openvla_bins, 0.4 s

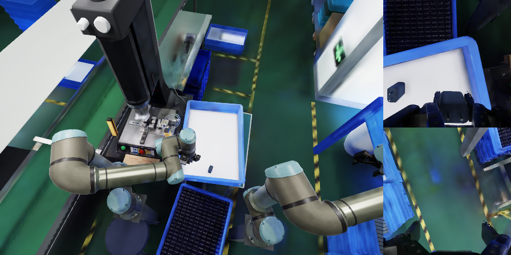R 808 195 915, 0 50 86, -81 -50 29, 87. L -15 190 1162, 1 50 87, -93 -32 19, 37. Camera 1270, 0 -50 -86

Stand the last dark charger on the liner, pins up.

128 128 128 128 128 128 255 150 168 184 128 129 130 0
